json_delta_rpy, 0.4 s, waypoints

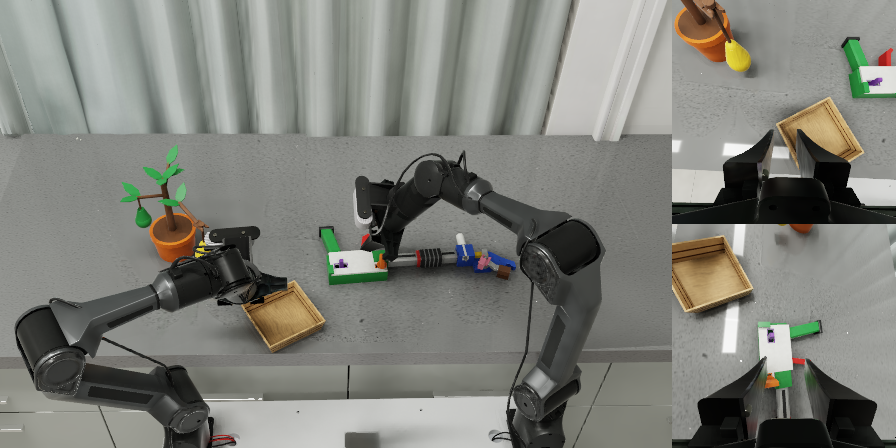R 295 -23 109, 24 47 -85, 97 -1 26, 41. L 174 197 95, 52 0 -85, 4 -100 3, 25. Camera -653 64 1065, 71 -2 -70, -2 -100 0

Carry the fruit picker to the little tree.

{"right": {"position": {"x": 22.4, "y": -76.8, "z": -22.0}, "rotation": {"roll": -15.7, "pitch": 9.0, "yaw": -1.0}, "grip": 0.42}, "left": {"position": {"x": 0.7, "y": -0.9, "z": -4.1}, "rotation": {"roll": 0.6, "pitch": 0.3, "yaw": 0.2}, "grip": 0.26}}
